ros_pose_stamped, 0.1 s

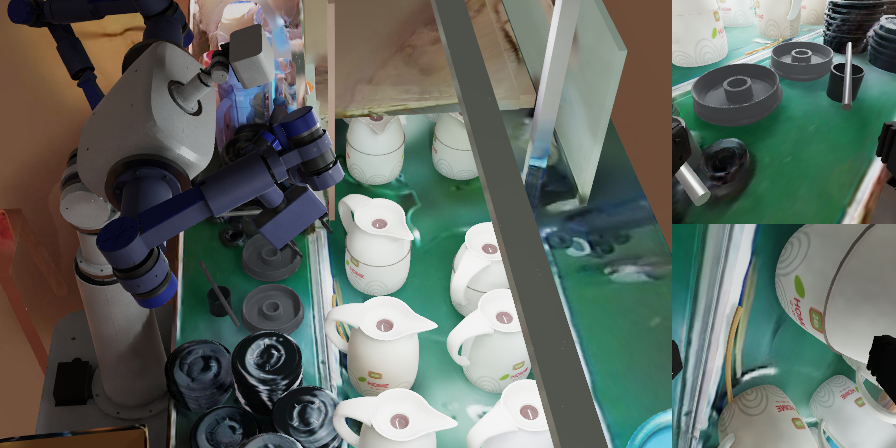R 327 -48 176, 50 4 -87, 81 34 48, 82. L 29 146 126, 64 -70 -31, -74 -67 0, 81. Camera 271 -1568 1774, 5 70 -71, 100 -7 0
right_pose: {position: {x: 0.3269, y: -0.0481, z: 0.1762}, orientation: {x: 0.549, y: 0.794, z: 0.165, w: 0.199}}
right_gripper: {position: 0.0816}
left_pose: {position: {x: 0.0294, y: 0.1461, z: 0.1258}, orientation: {x: 0.739, y: -0.328, z: 0.539, w: 0.236}}
left_gripper: {position: 0.0809}

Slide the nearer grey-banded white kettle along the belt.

right_pose: {position: {x: 0.3270, y: -0.0480, z: 0.1763}, orientation: {x: 0.550, y: 0.794, z: 0.166, w: 0.199}}
right_gripper: {position: 0.0820}
left_gripper: {position: 0.0816}
